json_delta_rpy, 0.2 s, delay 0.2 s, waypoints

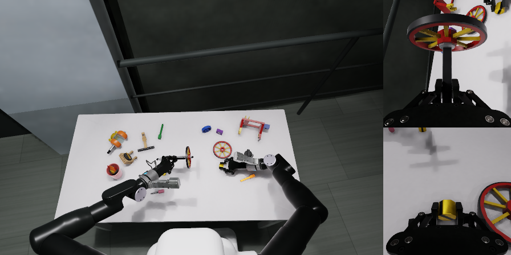R 459 -190 20, 17 85 -50, 98 -20 -1, 24. L 456 60 175, 65 -62 -44, -62 -10 -77, 12. Camera 50 -2 1277, 46 -3 -89, -6 -100 0

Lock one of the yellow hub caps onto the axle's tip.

{"right": {"position": {"x": -1.0, "y": -0.5, "z": 13.0}, "rotation": {"roll": -0.2, "pitch": -0.1, "yaw": 0.0}, "grip": 0.11}, "left": {"position": {"x": -0.4, "y": -0.1, "z": -0.6}, "grip": 0.00}}
